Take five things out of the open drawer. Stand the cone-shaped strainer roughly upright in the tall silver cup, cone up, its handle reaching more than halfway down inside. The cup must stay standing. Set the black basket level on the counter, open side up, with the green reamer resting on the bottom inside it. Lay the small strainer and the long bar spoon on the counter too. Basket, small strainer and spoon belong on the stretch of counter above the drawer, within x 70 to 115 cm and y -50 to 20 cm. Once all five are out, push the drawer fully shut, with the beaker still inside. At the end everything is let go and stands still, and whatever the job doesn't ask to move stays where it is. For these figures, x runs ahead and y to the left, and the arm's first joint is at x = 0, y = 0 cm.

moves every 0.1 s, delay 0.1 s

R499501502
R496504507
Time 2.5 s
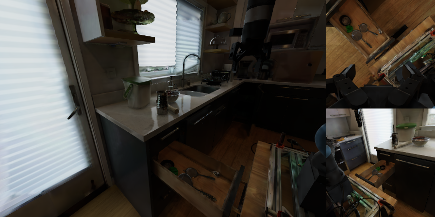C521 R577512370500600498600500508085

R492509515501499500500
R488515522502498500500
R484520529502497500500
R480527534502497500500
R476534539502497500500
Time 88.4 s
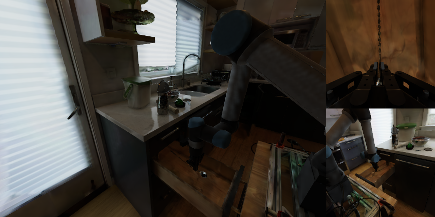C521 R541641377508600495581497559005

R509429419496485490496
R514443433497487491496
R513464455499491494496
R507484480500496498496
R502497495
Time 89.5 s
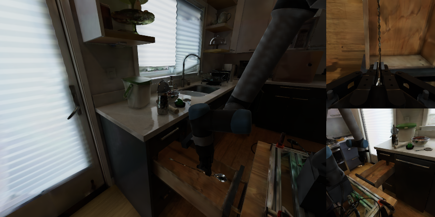C521 R543612347521597493566490574005

R470404520510494506496
R476402515509495505496
R486427508507496504496
R493464504503498502496
R497490501
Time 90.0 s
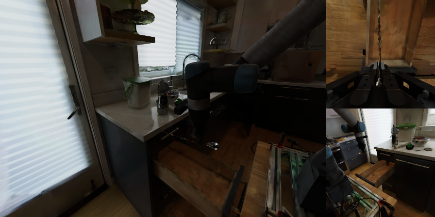C521 R534576353515599507562485577005

R498499501
hold
hold
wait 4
R497500502
R489498510501500499496
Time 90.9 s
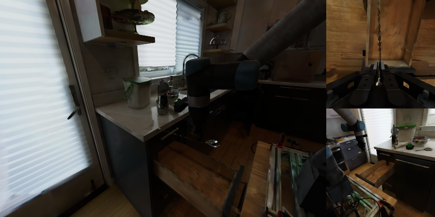C521 R534576354515599507562486577005

R478497520502500499496
R466495532504500498496
R456496541504500498496
R448496549505500498496
R443497554505500498496
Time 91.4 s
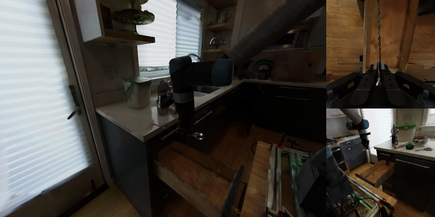C521 R520574367517598511561481577005

R441499558506500497496
R439501561506500497496
R440504562507500497496
R442507561507500497496
R446510558507500496496
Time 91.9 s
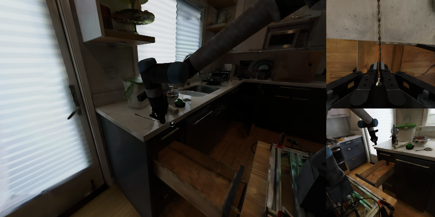C521 R493573394521596521560471575005

R451512554506500496496
R457512549506500497496
R464513544505501498496
R471513536504501498496
R477513529503500498496
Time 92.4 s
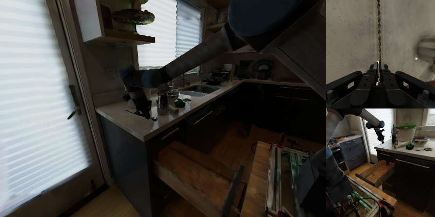C521 R473578417525592529559461571005

R484510521503500498496
R491507514
R497504506
R500503502
R501502500
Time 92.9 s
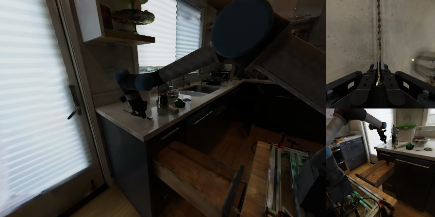C521 R467580425527591532558458570005

R501502500
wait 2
R501505500
R501508500
R501509500
R501507500
R501506500
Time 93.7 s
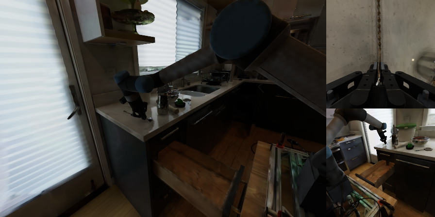C521 R467583425527591532558458570005

R501504500500500500516
R501502500500500500516
R501501500500500500515
hold
hold
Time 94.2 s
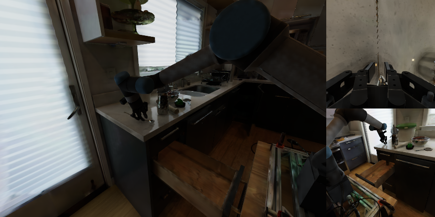C521 R467584425527591532558458570020

hold
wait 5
R500494500
R500488500
R500483500
R499485500
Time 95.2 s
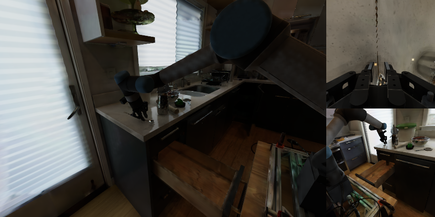C521 R468582424527591532558458570020

R498485501
R498485501
R497487501
R498491501
R498495501
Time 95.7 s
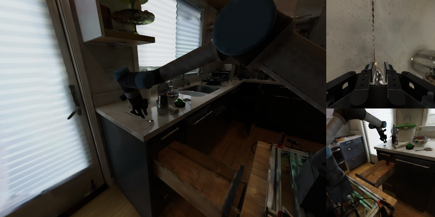C521 R468578424527591532558458570020

R498496501
R498496501
R498496501
R499497500
R499498500
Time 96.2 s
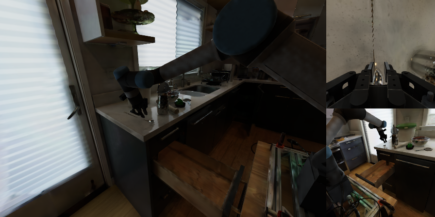C521 R468577425527591532558458570020

hold
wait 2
R501499497
R505497490499500502500
R511494479497500504500
R519491466495501506500
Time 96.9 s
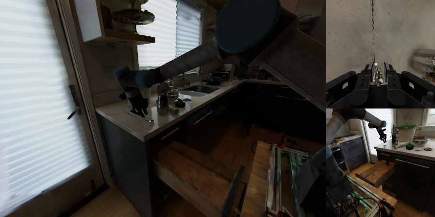C521 R469576423526591532559459570020

R526490456493501507500
R533490448493501509500
R538491442492500510500
R542492439492501510500
R543494439492501509500
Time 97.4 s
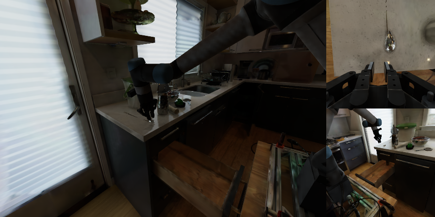C521 R482572401513597521564475573020

R542496442493501508500
R538498448494500507500
R531500458495500505500
R521501473497500503500
R510501488
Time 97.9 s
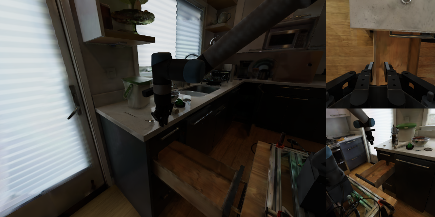C521 R498570377502599511567490574020

R503501496
hold
R501502499
R501502499
R501502499
hold
R503507498
R508522493499500499500
R517544485497500499500
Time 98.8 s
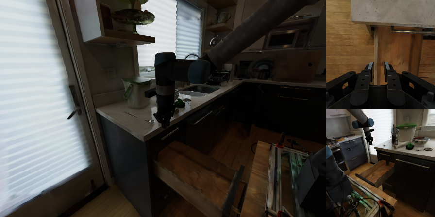C521 R500571375501599511567491574020

R528565475495500498500
R541579466494500497500
R552585457494501496500
R563584449493501496500
R572577443493502496500
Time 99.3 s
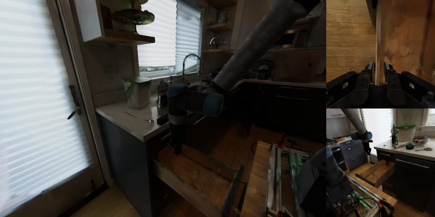C521 R515602361505600504567494574020

R578566439493501496500
R579553438493501496500
R576539440493501496500
R569526446494502496500
R559515454495502497500
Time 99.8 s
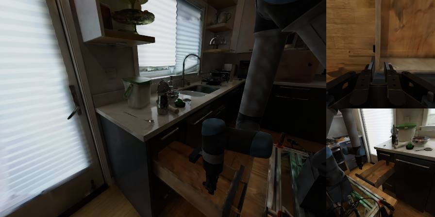C521 R549627334510599493568498573020

R545508465496501498500
R529503478497500499500
R513502490
R504501497
hold
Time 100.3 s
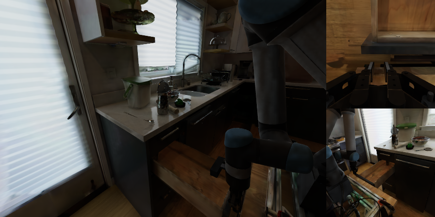C521 R564630321512599488569500572020

hold
hold
R500506500500500500480
R500512500500500500480
R500517500500500500483
R500515501
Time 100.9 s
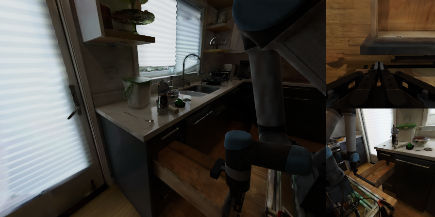C521 R564632321512598488569500572002

R499514502
R498508502
R497504502
R496500503
R495500504
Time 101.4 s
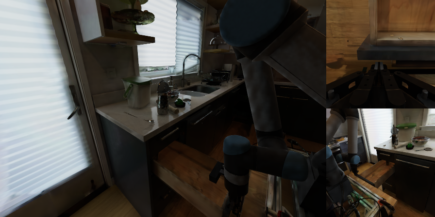C521 R564637321513598488569500572002

R495500504
R495499504
R495499505
R495499505
R494500506
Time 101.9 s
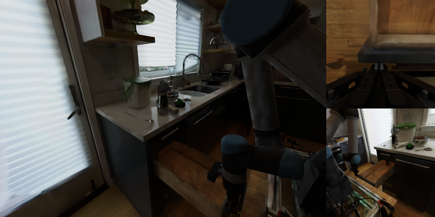C521 R563637323513598488569500572002

R493500506
R491499508
R490499509
R487499512
R486499513
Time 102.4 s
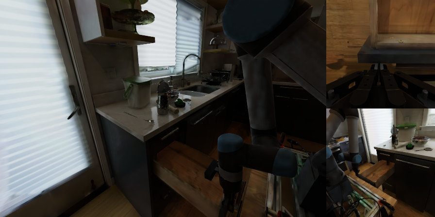C521 R560637325513598487569500572002

R485499515
R485499514502500501499
R484499515
R484499514502500502499
R484499514502500503499
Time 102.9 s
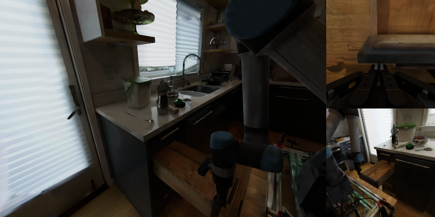C521 R555637330513599489569500572002

R485499514502500503499
R485499514
R489499510
R489499510502500502499
R488499512503500503499
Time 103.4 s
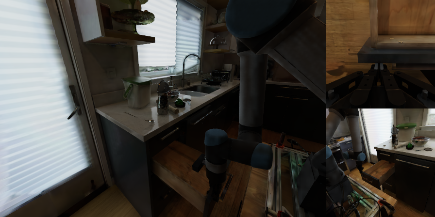C521 R550637334510599490569500573002

R485500515504500504499
R484500515504500504499
R485500514504500505499
R485500514504500504499
R486500513504500504499
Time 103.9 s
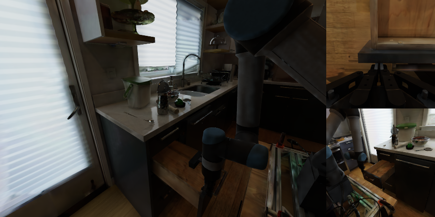C521 R545637340505600495569500573002

R485500513504500504499
R486500513504500504499
R485500514504500504499
R485500514504500504499
R485500513503500504499
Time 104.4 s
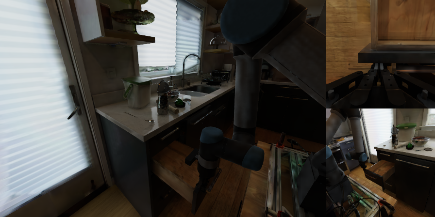C521 R539637345499600501569500573002

R486500513503500504499
R486500513503501504499
R486500514504501504499
R485500514504500504499
R485500514504500504499
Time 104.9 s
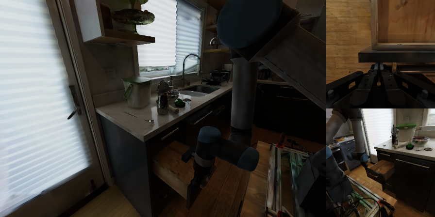C521 R534637350494600506569500572002

R485501514504500504499
R486501514504500504499
R486500514504500504499
R486500513503500504499
R486500513504500504499
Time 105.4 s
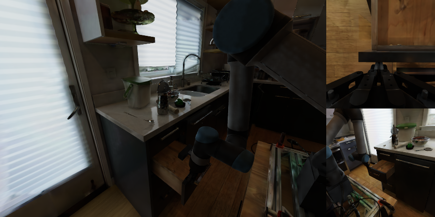C521 R528638355488599511569500572002

R486500514504500504499
R486500514504500504499
R485500514503500504499
R485500514504500504499
R486500514504500504499
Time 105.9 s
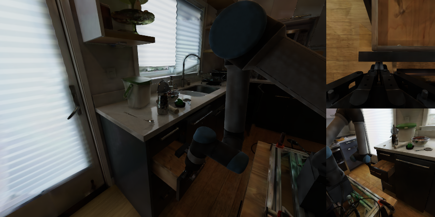C521 R523638360483597516569500573002

R486500513504500504499
R486500513503500504499
R486500513503501504499
R486500513504500504499
R486500513504500504499
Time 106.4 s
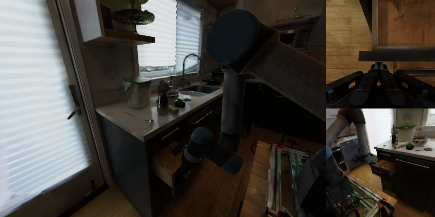C521 R517638366478595521569500572002

R485500514504500504499
R485500513503500504499
R486500513504500504499
R486500513504500504499
R486500513504501504499
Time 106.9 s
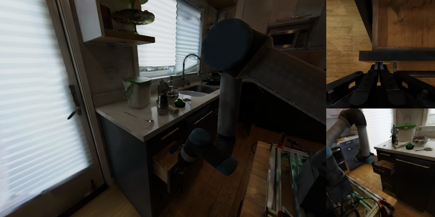C521 R512638371472592526569500573002

R486500513503500503499
R486500513503500503499
R486500513503500504499
R486500513504500504499
R486500513504500504499
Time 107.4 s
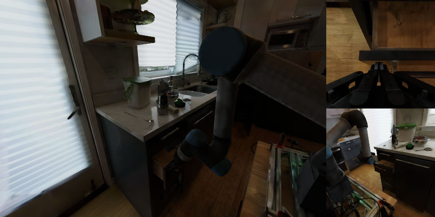C521 R506639376468590531569500572002

R490500509503500502499
R491500509502500503499
R490500510502500503499
R486500513503500504499
R486500513504501504499
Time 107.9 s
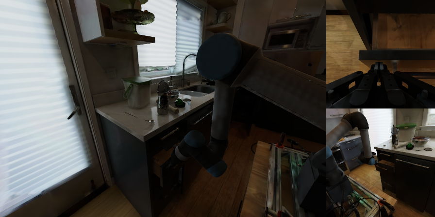C521 R502639381464587534569500573002

R486500513504500504499
R487500513504500504499
R486500513503500504499
R491500509502501502499
R491499509
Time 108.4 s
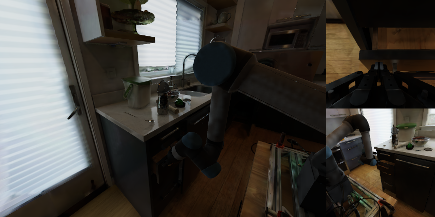C521 R496639386459583539569500572002

R491499508
R488498510
R489498510
R490498509
R490498509
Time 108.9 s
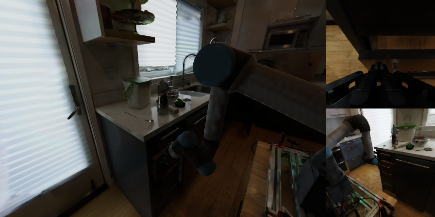C521 R493639389459583539569500572002

R491499508
R492499508
R493499507
R494499506
R494499505
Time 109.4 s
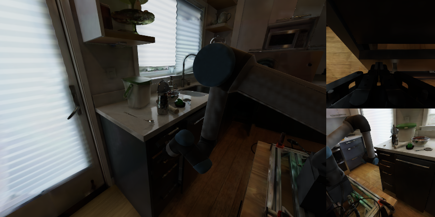C521 R490639392459583539569500572002

R495499505
R495499505
R496499505
R496500504
R497500504
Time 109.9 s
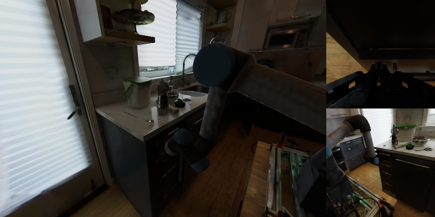C521 R488639393459583539569500572002

R497500504
R497499504
R497499504
R497499504
R497499504
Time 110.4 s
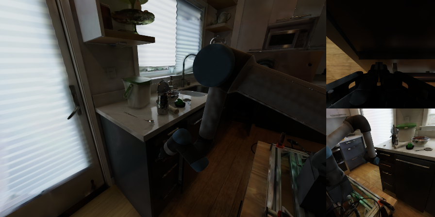C521 R487639394459583539569500572002

R497499504
R497499504
R496499504
R496499504
R497500503
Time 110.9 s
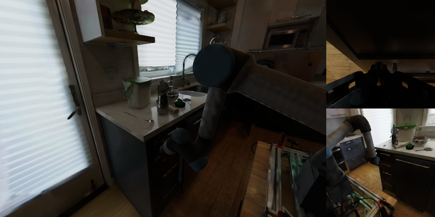C521 R486639395459583539569500572002

R498500503
R497500503
R498499503
R498499502
R499499502
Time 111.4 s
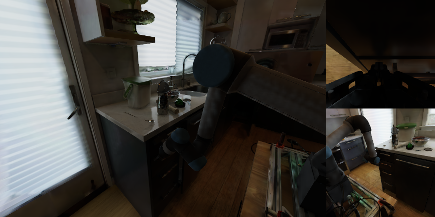C521 R486639396459582539569500572002

R499499501
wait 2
R503498498
R507496494
R507496493
R507492493
R507489493
R508487492
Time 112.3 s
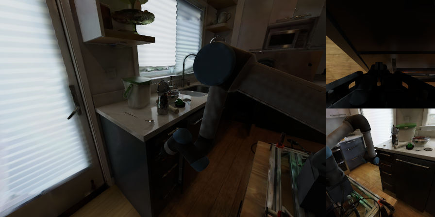C521 R488638394459582539569500572002

R507486493500499501540
R506485494500499501540
R505483494500500501540
R505484494501500500540
R504487495500500500540
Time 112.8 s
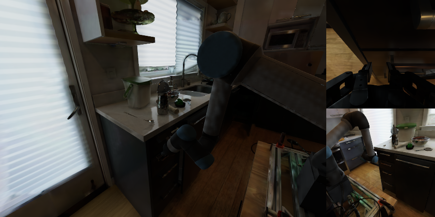C521 R491632391458582539569500572033

R502493497500500500540
R500497499500500500534
R501499499500500500522
R501499499500500500511
hold
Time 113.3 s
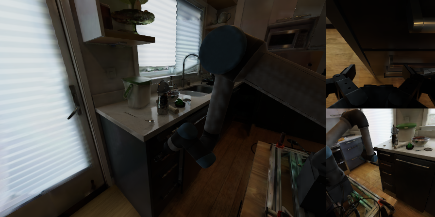C521 R492629390459582539569500572085

hold
hold
hold
hold
hold
